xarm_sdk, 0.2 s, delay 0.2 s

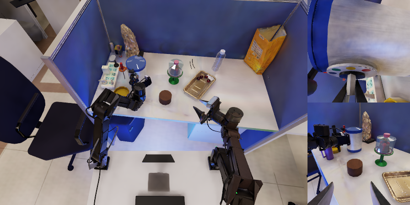R 260 -210 192, 70 70 -13, 70 -71 1, 55. L 500 164 124, 93 36 -10, -4 -17 -98, 10. Camera -172 12 916, 52 1 -85, 1 -100 -1
right.set_servo_cartesian([260.2, -210.0, 191.7, 177.7, -82.3, 47.0])
right.set_gripper_position(533)
left.set_servo_cartesian([499.7, 164.2, 123.9, -95.9, -8.3, -68.1])
left.set_gripper_position(97)

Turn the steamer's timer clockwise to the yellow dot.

right.set_servo_cartesian([260.0, -209.9, 192.0, 177.6, -82.4, 47.1])
right.set_gripper_position(538)
left.set_servo_cartesian([499.6, 163.5, 123.9, -95.7, -7.9, -68.7])
left.set_gripper_position(290)
